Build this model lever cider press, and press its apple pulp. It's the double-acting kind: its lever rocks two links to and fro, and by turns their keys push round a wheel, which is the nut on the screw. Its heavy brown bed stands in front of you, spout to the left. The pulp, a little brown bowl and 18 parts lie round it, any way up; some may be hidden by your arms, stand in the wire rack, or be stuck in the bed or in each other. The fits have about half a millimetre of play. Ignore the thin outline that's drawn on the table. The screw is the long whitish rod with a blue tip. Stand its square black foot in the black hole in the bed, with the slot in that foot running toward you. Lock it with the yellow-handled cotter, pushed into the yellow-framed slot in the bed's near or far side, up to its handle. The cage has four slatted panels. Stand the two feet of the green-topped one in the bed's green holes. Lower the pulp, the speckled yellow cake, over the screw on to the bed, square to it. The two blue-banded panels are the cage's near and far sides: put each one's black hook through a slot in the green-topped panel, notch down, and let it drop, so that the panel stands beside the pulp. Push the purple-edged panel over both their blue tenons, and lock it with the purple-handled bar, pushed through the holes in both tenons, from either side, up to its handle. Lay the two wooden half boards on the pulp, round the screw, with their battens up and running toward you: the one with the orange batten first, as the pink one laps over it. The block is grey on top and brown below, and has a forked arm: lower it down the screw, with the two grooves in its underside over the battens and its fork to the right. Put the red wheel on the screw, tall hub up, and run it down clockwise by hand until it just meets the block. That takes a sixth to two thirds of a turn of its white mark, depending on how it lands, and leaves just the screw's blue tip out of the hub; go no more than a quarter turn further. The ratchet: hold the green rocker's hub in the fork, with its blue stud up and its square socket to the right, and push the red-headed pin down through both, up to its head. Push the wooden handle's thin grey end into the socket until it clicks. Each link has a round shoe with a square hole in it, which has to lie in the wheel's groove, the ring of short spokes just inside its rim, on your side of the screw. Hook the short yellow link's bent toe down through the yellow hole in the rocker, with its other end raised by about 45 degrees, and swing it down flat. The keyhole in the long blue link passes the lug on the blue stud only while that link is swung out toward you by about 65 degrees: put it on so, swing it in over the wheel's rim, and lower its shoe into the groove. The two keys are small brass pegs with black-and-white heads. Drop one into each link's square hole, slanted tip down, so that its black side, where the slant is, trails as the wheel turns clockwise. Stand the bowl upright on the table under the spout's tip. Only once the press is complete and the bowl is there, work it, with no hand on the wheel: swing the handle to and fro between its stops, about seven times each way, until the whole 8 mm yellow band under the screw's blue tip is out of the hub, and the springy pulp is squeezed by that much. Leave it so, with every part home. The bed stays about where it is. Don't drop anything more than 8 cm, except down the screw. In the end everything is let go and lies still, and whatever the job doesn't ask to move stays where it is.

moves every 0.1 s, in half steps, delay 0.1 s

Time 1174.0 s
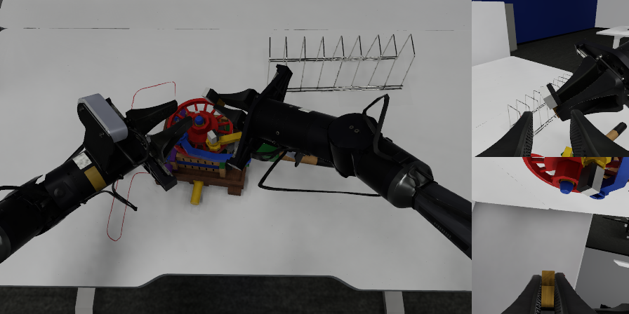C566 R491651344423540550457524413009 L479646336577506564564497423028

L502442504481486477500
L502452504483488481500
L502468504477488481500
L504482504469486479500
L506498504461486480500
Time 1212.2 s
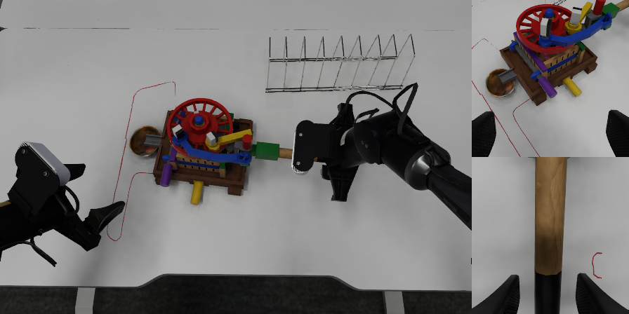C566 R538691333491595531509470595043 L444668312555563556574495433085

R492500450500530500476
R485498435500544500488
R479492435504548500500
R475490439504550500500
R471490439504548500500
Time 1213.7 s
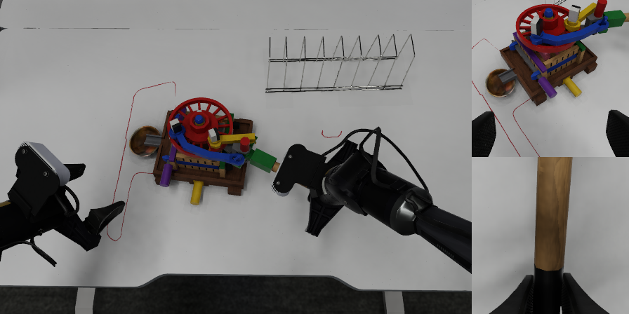C566 R535693320502595530538471588020 L444668312555563556574495433085

R512490578504448502500
R508490578504448500500
R502490578504448500500
R497490576504448500500
R493492572500448500500
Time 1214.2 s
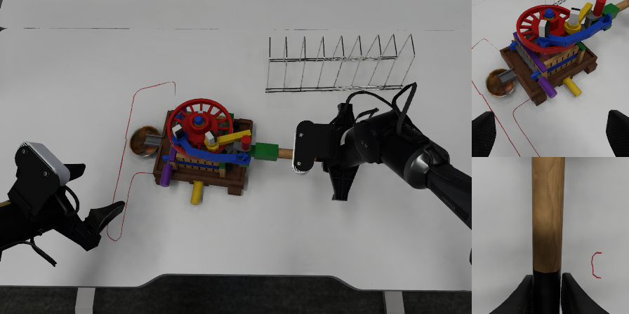C566 R539692335490595531505470595020 L444668312555563556574495433085

R487492569500448500500
R481492567500448500500
R477492565500448500500
R482494539498464500500
R489494515498482500500
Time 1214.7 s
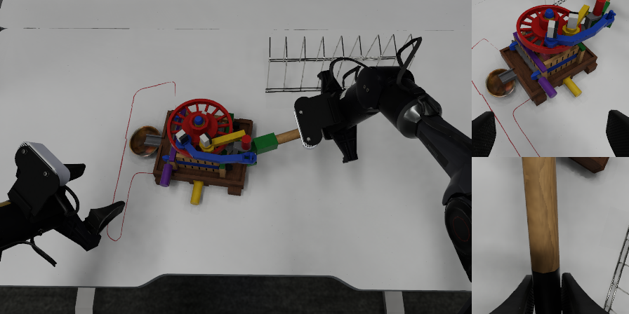C566 R536692352479594525469469590020 L444668312555563556574495433085

R503496476498510500500
R512496451498530500500
R515496435498544502500
R515490433502548500500
R509488432504548500500
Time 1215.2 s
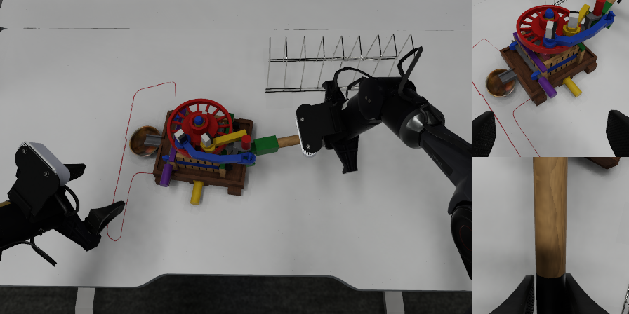C566 R538693344482595525484472595020 L444668312555563556574495433085

R503488432504548500500
R497488432504550500500
R491490434504550500500
R485490435504550500500
R481490435504550500500
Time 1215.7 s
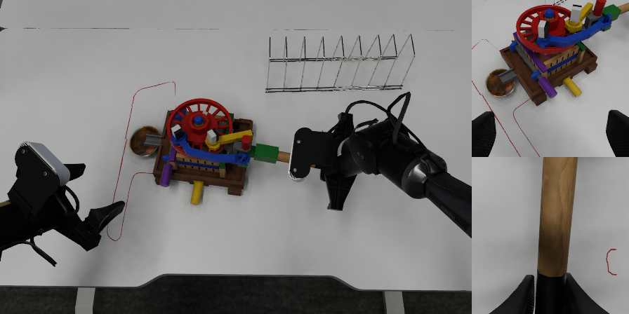C566 R537693328494595529517472594020 L444668312555563556574495433085

R475490437504550502500
R471490437504550502500
R467490437502550500500
R463490438502550498500
R476490459502534498500
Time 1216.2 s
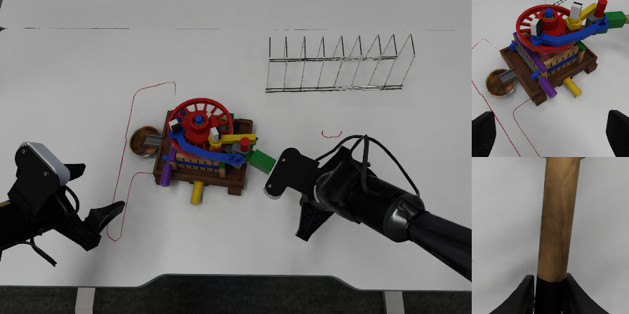C566 R529693314506595531551471581020 L444668312555563556574495433085

R491490480502518498500
R515492515502490498500
R532492539502468498500
R539492556504456498500
R535490562504450500500
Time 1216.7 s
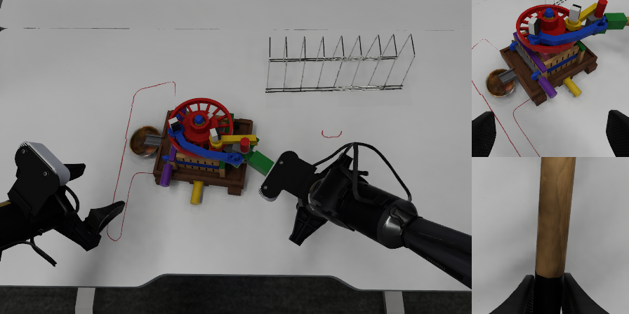C566 R531693315506595531550470582020 L444668312555563556574495433085

R527488567504448500500
R521488571504448500500
R513490575504448502500
R508492578504448502500
R502490580504448502500
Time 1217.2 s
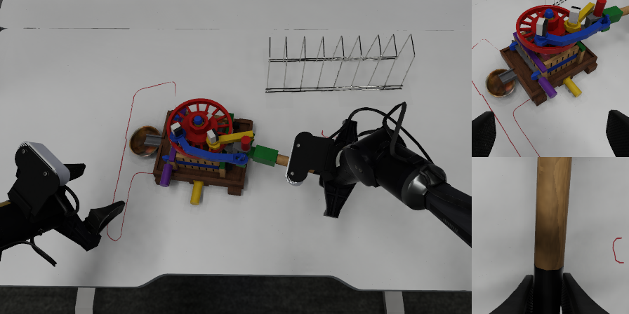C566 R538693328495595530519471594020 L444668312555563556574495433085

R496490580504448500500
R496490550502464500500
R492492542500468500500
R490492541500470500500
R488492543500470500500
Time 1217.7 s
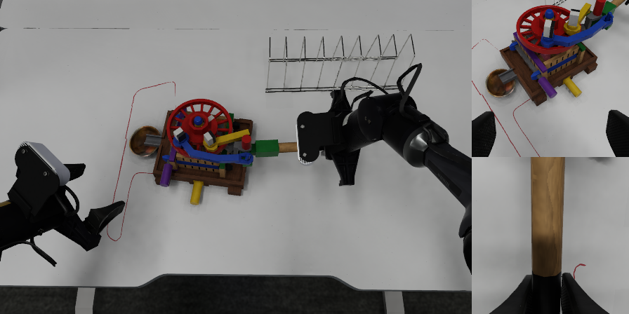C566 R539693341485595528491470595020 L444668312555563556574495433085

R491492528500478500500
R491492522500482500500
R491492520500484502500
R491492520500484502500
R491492518500486500500
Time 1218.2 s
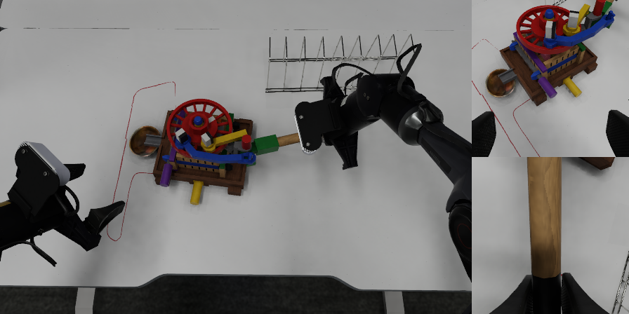C566 R537693348481595526477470592020 L444668312555563556574495433085

R491492516500488500500
R491492516500488500500
R491490516500488502500
R493490512498490502500
R494492506498494502500
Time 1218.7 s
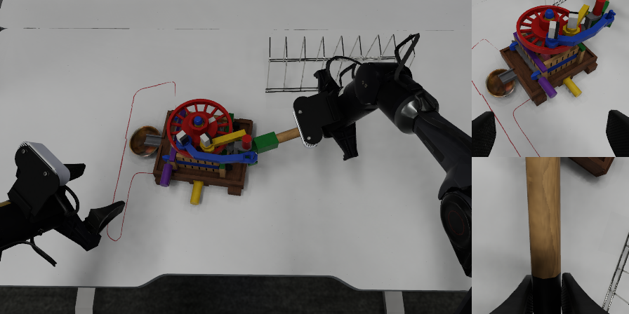C566 R536693351479595525469470590020 L444668312555563556574495433085

R496492502
R496492500
R496492500
R496492500
R498492500
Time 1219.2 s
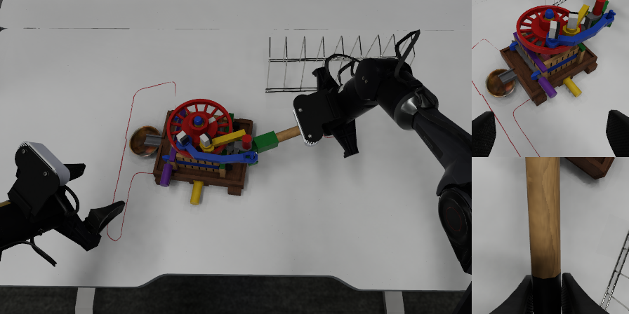C566 R536692352478595524467470590020 L444668312555563556574495433085

R498494500
hold
hold
hold
hold
R507500478500516500500
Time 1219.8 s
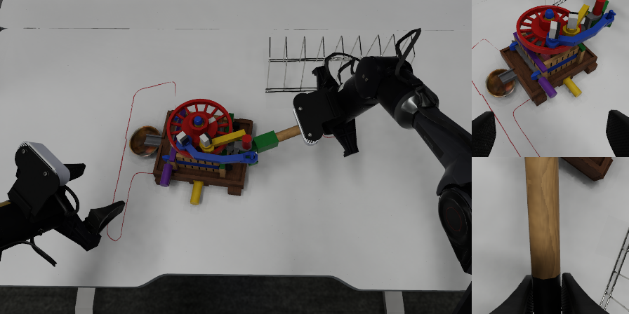C566 R536692352478595523467470590020 L444668312555563556574495433085

R516502455500532500500
R519502437502546500500
R517502431504548498500
R513500431504548498500
R507500432504548498500
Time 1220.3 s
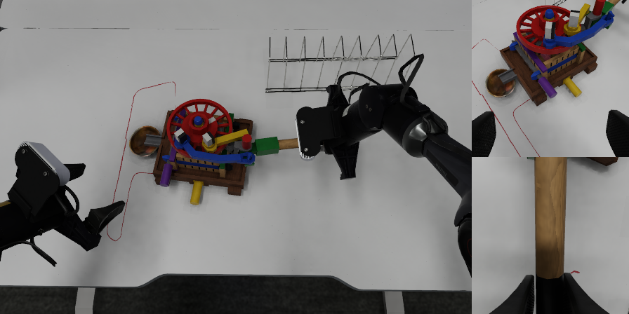C566 R538692341484595527491472595020 L444668312555563556574495433085

R501500432504550500500
R497500430504550500500
R489500432504550500500
R485500431502548498500
R477500433502548498500
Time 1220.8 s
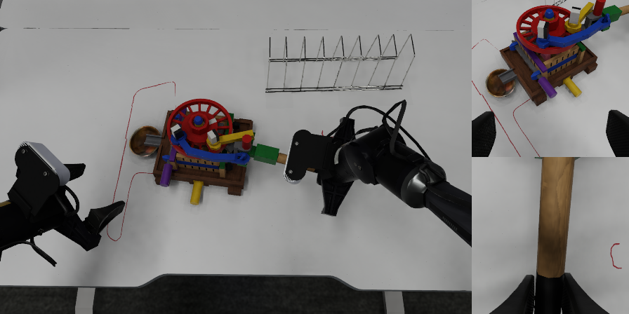C566 R535692325496595531528471592020 L444668312555563556574495433085

R475500433502548498500
R471502433500550498500
R467502435500550498500
R480502457502532498500
R493500478502516498500
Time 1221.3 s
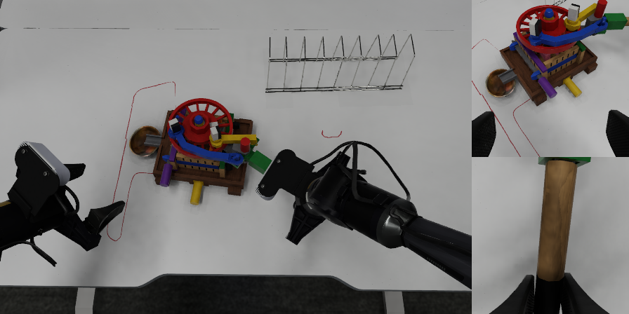C566 R528692313506595531555471578020 L444668312555563556574495433085

R519502513502486496500
R538504536502466496500
R543502554504452496500
R539500560504448498500
R531498565504446500500
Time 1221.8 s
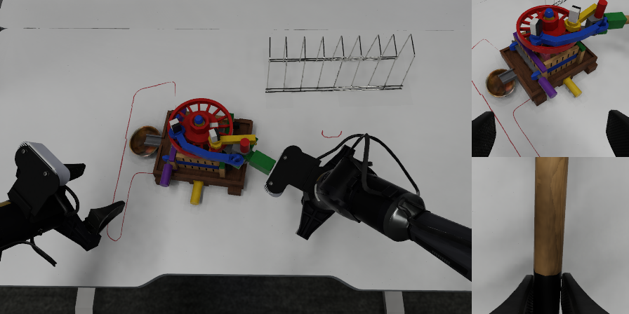C566 R533692318504595531545470584020 L444668312555563556574495433085

R523498571504446500500
R515500575504446500500
R511500576504446500500
R504498578504446500500
R500498578504448500500
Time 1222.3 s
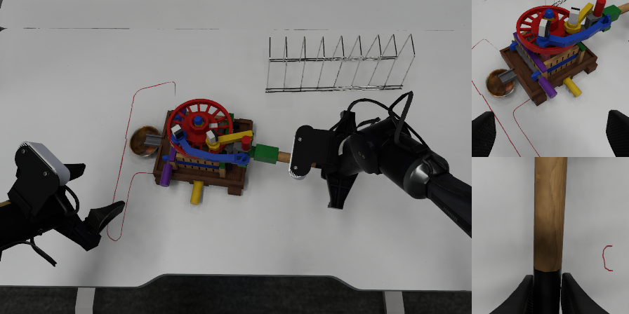C566 R538692334491595530509471595020 L444668312555563556574495433085

R495500574502448500500
R491502568502448498500
R485502567502448498500
R479502565500448498500
R486502541500466498500
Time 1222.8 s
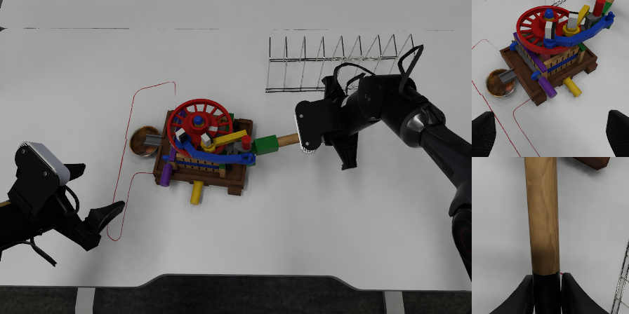C566 R536691350480594526474469591020 L444668312555563556574495433085

R495504516498482498500
R507506478498510500500
R518508451498530500500
R519508435498544500500
R519502433502550500500
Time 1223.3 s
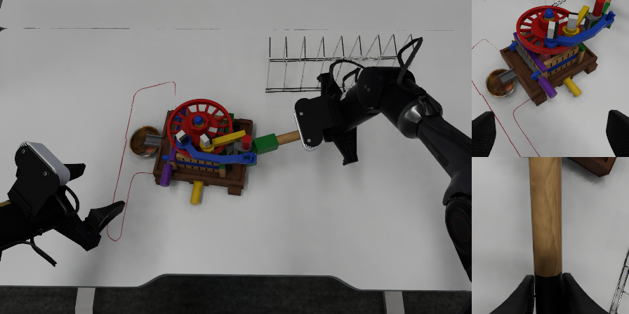C566 R537692347480595524477471593020 L444668312555563556574495433085

R513500431504550498500
R509500432504548498500
R501500432504548498500
R495500432504548500500
R489500432504550500500
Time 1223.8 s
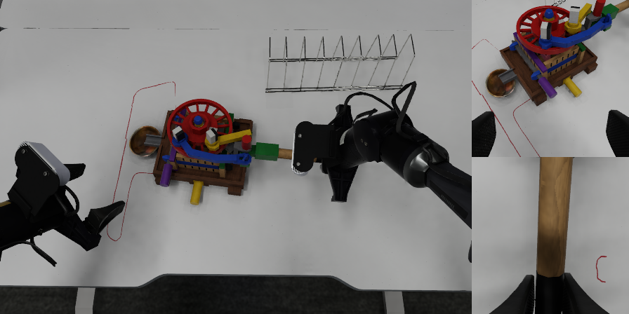C566 R537693330492595529514472595020 L444668312555563556574495433085

R485498433504550500500
R477500433504548500500
R473500435502548498500
R469502433500548498500
R467502435500550498500
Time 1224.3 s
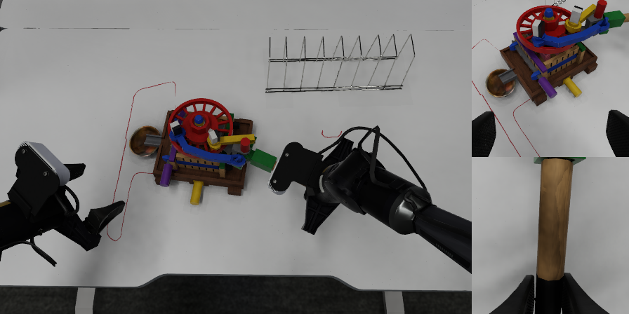C566 R532692318502595531543471585020 L444668312555563556574495433085

R480500457502534498500
R495500478502516498500
R521502513502486496500
R538502536502466496500
R543502554504454496500
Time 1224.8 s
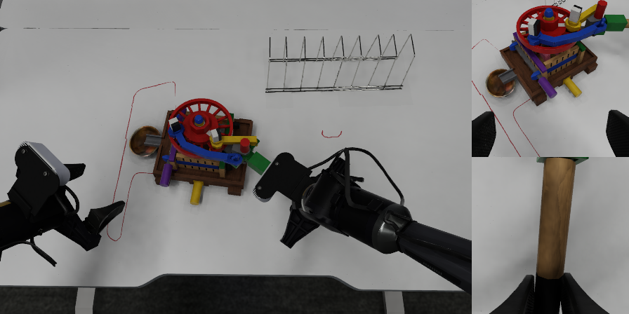C566 R529692313507595531555471578020 L444668312555563556574495433085

R539500560504448498500
R531498565504446500500
R523498571504446500500
R515500575504446500500
R510500578504446500500
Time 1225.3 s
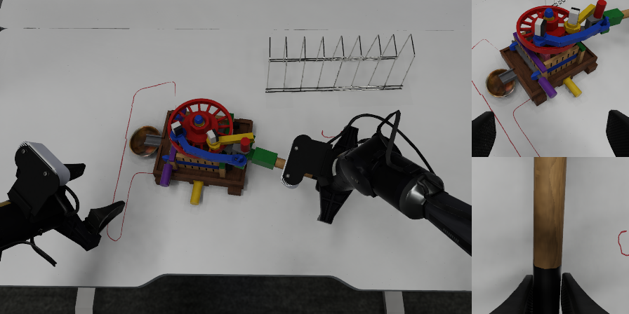C566 R537692325497595531526471592020 L444668312555563556574495433085

R504498578504446500500
R502498578504446500500
R500502548502464498500
R496502540502468498500
R494502538500470498500
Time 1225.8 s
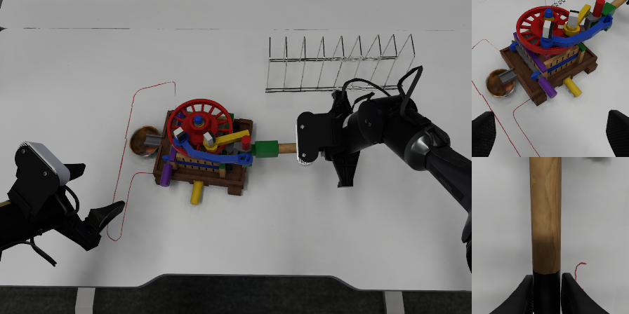C566 R538692340486595529495470595020 L444668312555563556574495433085

R494502542500470498500
R497502528500478500500
R497504522500482500500
R497504518500484500500
R495504520500484498500
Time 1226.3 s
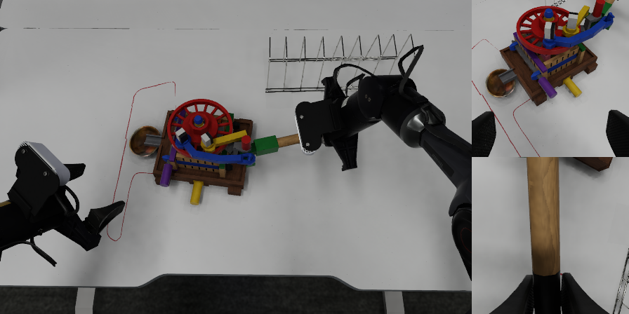C566 R537692347480594526478470593020 L444668312555563556574495433085

R495502518500486498500
R497502516500488498500
R497502516500488500500
R497502516500488500500
R497504512500490500500
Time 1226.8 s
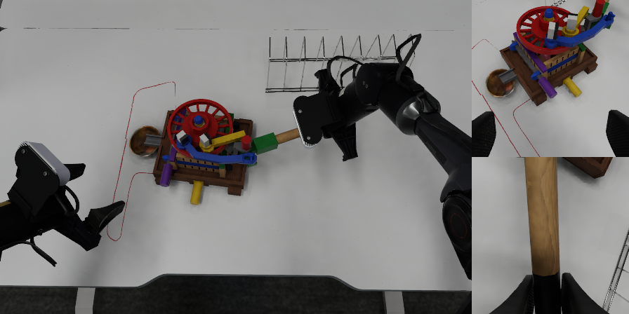C566 R536692350479594525470470591020 L444668312555563556574495433085

R500504506
R502504502
R502504500
R502504500
R502504500
